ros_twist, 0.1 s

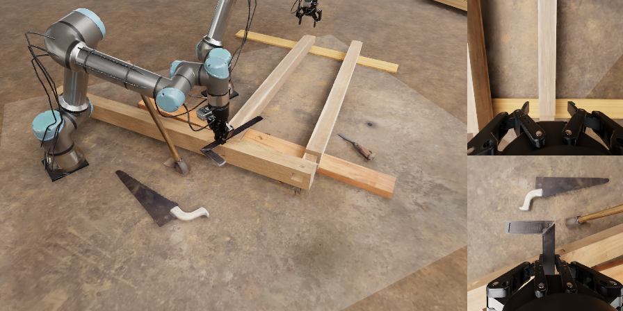R 472 66 192, 3 -1 -100, -100 -6 -3, 31. L -10 1099 203, 0 2 -100, -91 -41 -1, 87. Camera 1220 -475 1023, -55 45 -71, 63 78 0

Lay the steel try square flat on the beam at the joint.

right_twist: {linear: {x: -0.126, y: 0.145, z: -0.010}, angular: {x: 0.01, y: 0.01, z: 0.31}}
right_gripper: {position: 0.000}
left_twist: {linear: {x: 0.000, y: 0.000, z: 0.000}, angular: {x: 0.00, y: 0.00, z: 0.00}}
left_gripper: {position: 0.088}
